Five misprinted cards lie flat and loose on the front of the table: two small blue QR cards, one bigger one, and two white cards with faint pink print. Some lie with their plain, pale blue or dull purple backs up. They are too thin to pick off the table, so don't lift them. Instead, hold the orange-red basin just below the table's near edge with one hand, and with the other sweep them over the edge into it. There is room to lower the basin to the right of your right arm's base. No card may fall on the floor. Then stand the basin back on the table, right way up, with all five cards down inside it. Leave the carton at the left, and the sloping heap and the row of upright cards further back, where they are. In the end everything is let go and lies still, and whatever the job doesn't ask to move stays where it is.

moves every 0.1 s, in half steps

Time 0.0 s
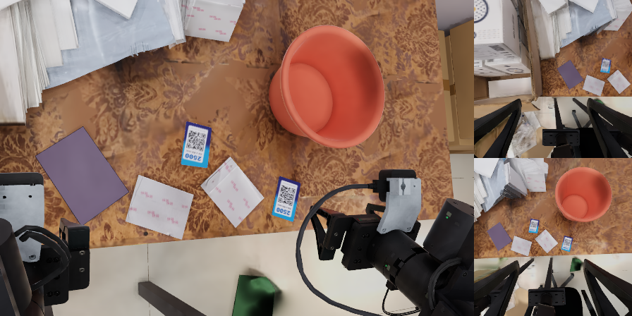C565 R601637250498587549600501503098 L493638246498588547600499507098

R513508509498514506460
R525518516497528514460
R534528525494540520477
R542534529494548524500
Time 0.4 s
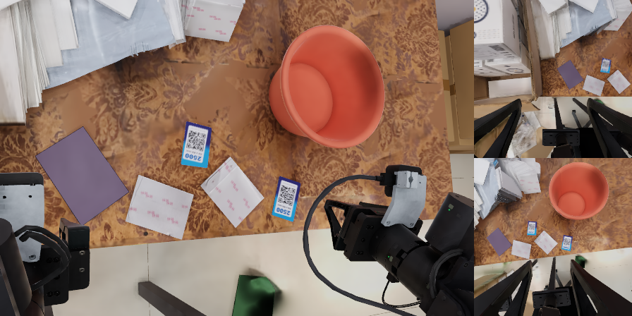C565 R605639253499588548599505491058 L493638246498588547600499507098

R540534531494550526500
R540532531496552526500
R538530531496552526500
R538530531496552528500
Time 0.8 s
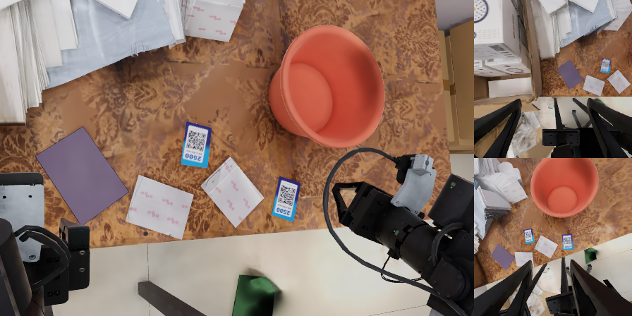C565 R611644257502589545593515467058 L493638246498588547600499507098

R540530531496552528500
R540530531496552528500
R540526531498552526500
R538524531498552526500
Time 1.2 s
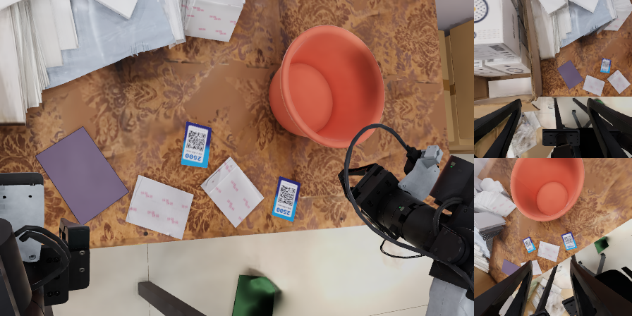C565 R618651261502592540579523444058 L493638246498588547600499507098

R539520533498554526500
R541518533500554526500
R541516533500554526500
R542518531500554526500
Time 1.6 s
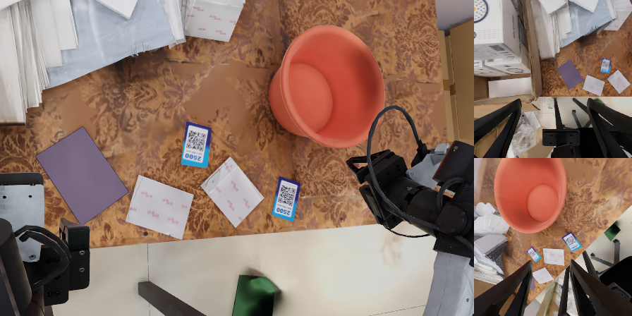C565 R624655265501593537559529425058 L493638246498588547600499507098

R536516531498554524500
R534516529498554524500
R528516524498554524500
R526514520498554526500
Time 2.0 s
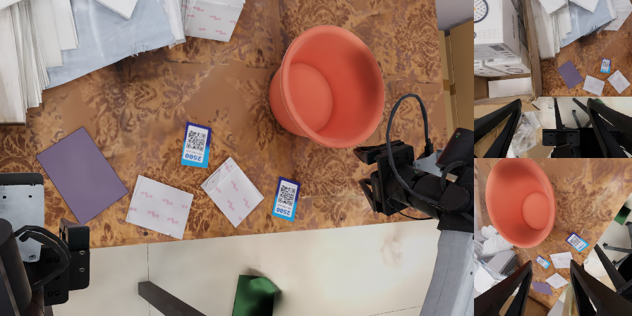C565 R629659269501594535538532413058 L493638246498588547600499507098

R523514518496554526500
R521516520496556526500
R522530522496542520500
R524542524497526514500
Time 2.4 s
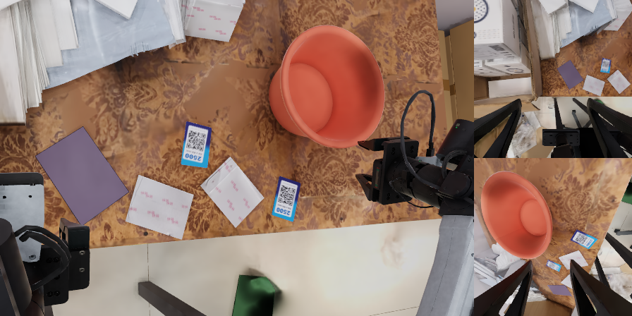C565 R632663273499594533511533406058 L493638246498588547600499507098

R528544526499514508500
R522538522500508506500
R515538515498506504500
R509536511498504504500
